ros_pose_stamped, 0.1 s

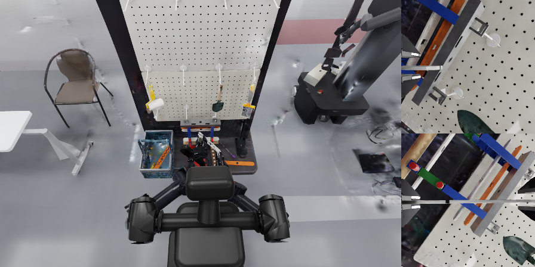R 476 -91 193, 96 10 28, -8 -82 57, 4. L 494 17 345, 99 -16 -6, -10 -82 57, 21. Camera -156 18 1342, 57 1 -82, 0 -100 -1
right_pose: {position: {x: 0.4758, y: -0.0909, z: 0.1925}, orientation: {x: 0.562, y: 0.217, z: 0.770, w: 0.212}}
right_gripper: {position: 0.0045}
left_pose: {position: {x: 0.4939, y: 0.0174, z: 0.3453}, orientation: {x: 0.708, y: 0.163, z: 0.637, w: 0.257}}
left_gripper: {position: 0.0214}

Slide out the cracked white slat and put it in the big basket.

right_pose: {position: {x: 0.4760, y: -0.0913, z: 0.1916}, orientation: {x: 0.562, y: 0.217, z: 0.769, w: 0.213}}
right_gripper: {position: 0.0000}
left_pose: {position: {x: 0.4960, y: 0.0171, z: 0.3473}, orientation: {x: 0.708, y: 0.163, z: 0.637, w: 0.256}}
left_gripper: {position: 0.0000}
